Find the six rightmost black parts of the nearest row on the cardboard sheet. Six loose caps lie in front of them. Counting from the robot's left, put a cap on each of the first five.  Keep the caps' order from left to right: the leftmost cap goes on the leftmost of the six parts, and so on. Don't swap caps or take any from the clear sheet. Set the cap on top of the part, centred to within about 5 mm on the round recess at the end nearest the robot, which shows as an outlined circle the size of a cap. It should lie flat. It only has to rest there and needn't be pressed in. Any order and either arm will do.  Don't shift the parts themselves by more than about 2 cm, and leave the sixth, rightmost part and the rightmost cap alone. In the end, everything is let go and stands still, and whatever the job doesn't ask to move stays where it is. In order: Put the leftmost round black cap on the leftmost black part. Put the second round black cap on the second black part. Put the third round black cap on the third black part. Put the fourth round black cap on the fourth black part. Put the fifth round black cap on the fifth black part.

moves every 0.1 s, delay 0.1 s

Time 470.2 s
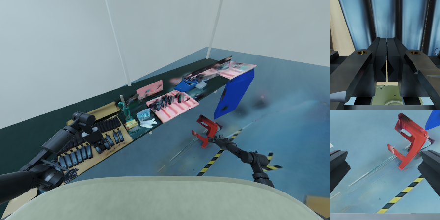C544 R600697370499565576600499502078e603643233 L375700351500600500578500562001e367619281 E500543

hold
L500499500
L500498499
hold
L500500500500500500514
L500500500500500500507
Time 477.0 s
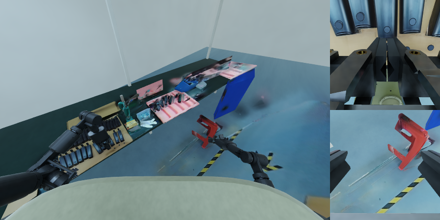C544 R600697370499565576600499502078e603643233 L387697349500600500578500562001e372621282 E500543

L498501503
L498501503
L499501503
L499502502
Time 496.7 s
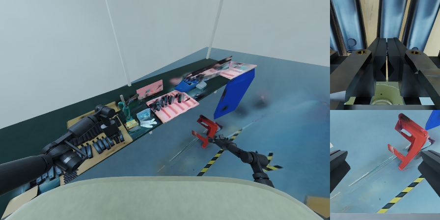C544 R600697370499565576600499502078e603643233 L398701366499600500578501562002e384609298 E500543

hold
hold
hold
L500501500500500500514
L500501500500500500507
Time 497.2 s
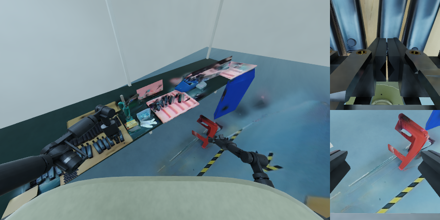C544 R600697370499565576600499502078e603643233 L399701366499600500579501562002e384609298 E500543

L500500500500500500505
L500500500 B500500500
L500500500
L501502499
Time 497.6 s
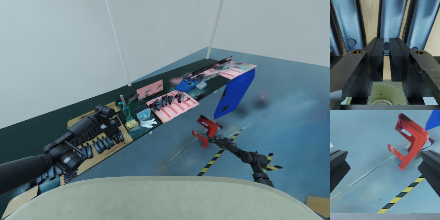C544 R600697370499565576600499502078e603643233 L399700366500600500579501562007e384609298 E500543

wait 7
L500498500
L500495500
L499490498500500500540
L498486495500500500540
L494478488500500500540
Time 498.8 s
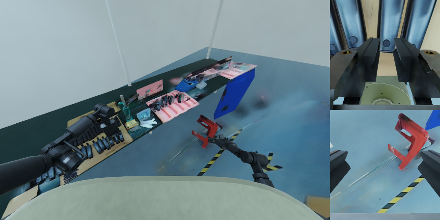C544 R600697370499565576600499502078e603643233 L399697365499600500579500561028e382609297 E500543

L491471482500500500540
L489471479500500501527
L489473478500500501515
L491478481
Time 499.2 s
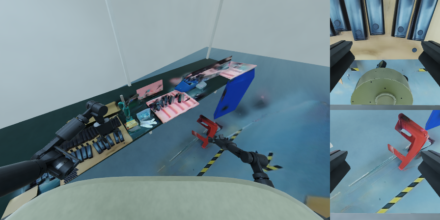C544 R600697370499565576600499502078e603643233 L395685358499600500579501561076e376612293 E500543

L493483485
L495489490
L497493495
L499497497
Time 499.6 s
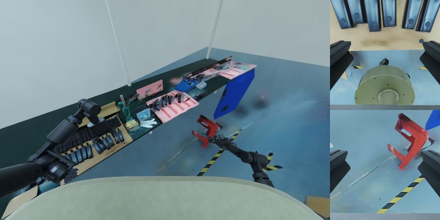C544 R600697370499565576600499502078e603643233 L393679353499600500579501561077e372613290 E500543

hold
hold
hold
hold
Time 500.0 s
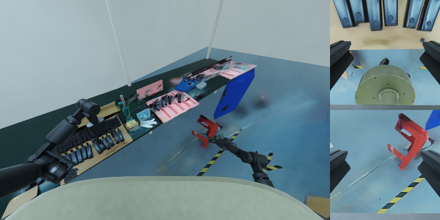C544 R600697370499565576600499502078e603643233 L393678352499600500579501561077e371614289 E500543

hold
hold
hold
hold
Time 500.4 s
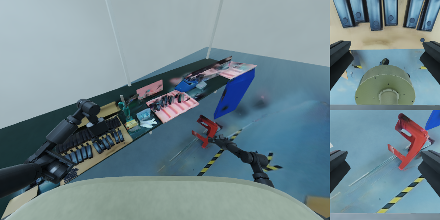C544 R600697370499565576600499502078e603643233 L392678352499600500579501561077e371614289 E500543

hold
hold
hold
hold
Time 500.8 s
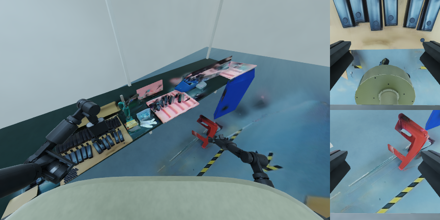C544 R600697370499565576600499502078e603643233 L392678352499600500579501561077e371614289 E500543

hold
hold
hold
hold
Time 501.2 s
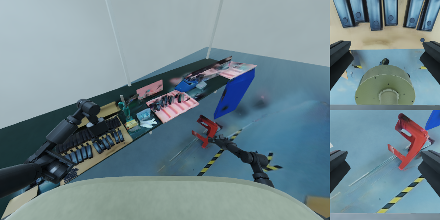C544 R600697370499565576600499502078e603643233 L392678352499600500579501561077e371614289 E500543

done
